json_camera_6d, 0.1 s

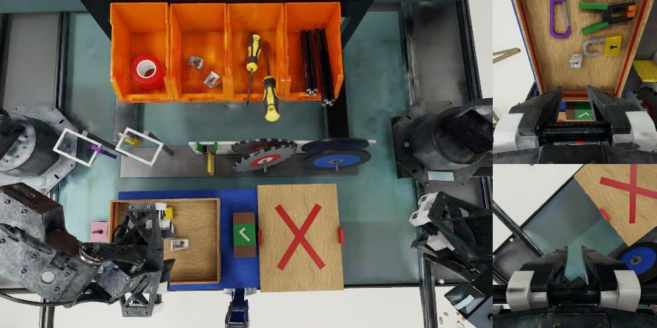R 272 128 431, -19 35 92, -77 -64 9, 20. L -131 146 484, 16 17 97, -3 -98 18, 33. Camera 682, 2 -16 -99
{"right": {"position": [0.272, 0.128, 0.431], "rotation": [-0.614, 0.686, -0.390, -0.767, -0.635, 0.089], "gripper": 0.020}, "left": {"position": [-0.131, 0.146, 0.484], "rotation": [-0.986, 0.057, 0.154, -0.029, -0.983, 0.181], "gripper": 0.033}}

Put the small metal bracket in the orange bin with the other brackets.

{"right": {"position": [0.272, 0.128, 0.431], "rotation": [-0.615, 0.685, -0.391, -0.766, -0.636, 0.090], "gripper": 0.020}, "left": {"position": [-0.134, 0.148, 0.499], "rotation": [-0.991, 0.049, 0.122, -0.029, -0.987, 0.158], "gripper": 0.032}}
